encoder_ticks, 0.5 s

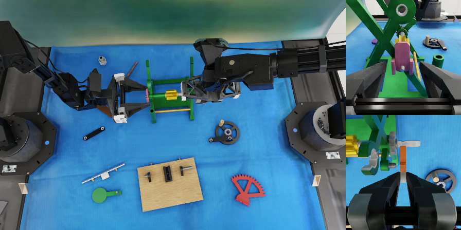R joints -10 6 19 -8 62 82, 89 -99 126, 15 5 -99, 3 -100 -5, 7. L joints 31 28 58 29 -87 -3, 120 78 89, 4 -100 0, -100 -4 0, 48. Camera -207 3 771, 36 -1 -93, -3 -100 0
1939,2111,2262,1959,2748,2985,7,2406,2364,2707,2378,1060,2018,48

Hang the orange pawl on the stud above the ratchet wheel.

1939,2111,2262,1959,2748,2985,0,2402,2364,2707,2369,1061,2017,24
